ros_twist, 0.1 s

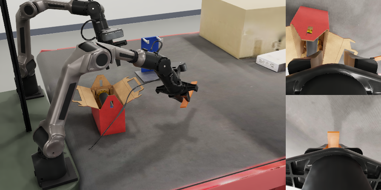R 525 -185 91, 54 9 -84, -62 72 -32, 23. L 306 0 198, 11 -46 -88, 99 10 8, 41. Camera -63 -1136 692, 35 81 -47, 92 -40 0

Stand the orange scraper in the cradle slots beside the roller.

right_twist: {linear: {x: -0.009, y: 0.177, z: 0.110}, angular: {x: -0.43, y: -0.84, z: 0.88}}
right_gripper: {position: 0.011}
left_twist: {linear: {x: 0.131, y: 0.204, z: 0.147}, angular: {x: -0.23, y: -0.33, z: 0.66}}
left_gripper: {position: 0.039}
